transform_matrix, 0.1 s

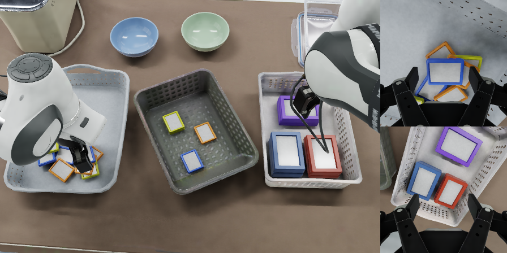R 453 -238 170, 0 -1 -100, 47 -88 0, 77. L 372 287 34, 2 1 -100, -91 -41 -2, 75. Camera 11 -2 858, 48 4 -88, 8 -100 -1
right matrix: 0.881 0.473 -0.001 0.453 0.473 -0.881 -0.005 -0.238 -0.003 0.005 -1.000 0.170; gripper: 0.077
left matrix: 0.414 -0.910 0.021 0.372 -0.910 -0.414 0.006 0.287 0.003 -0.021 -1.000 0.034; gripper: 0.075

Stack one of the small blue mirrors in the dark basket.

right matrix: 0.881 0.474 -0.001 0.453 0.474 -0.881 -0.007 -0.238 -0.004 0.006 -1.000 0.170
left matrix: 0.414 -0.910 0.022 0.372 -0.910 -0.414 0.006 0.287 0.004 -0.022 -1.000 0.034; gripper: 0.076
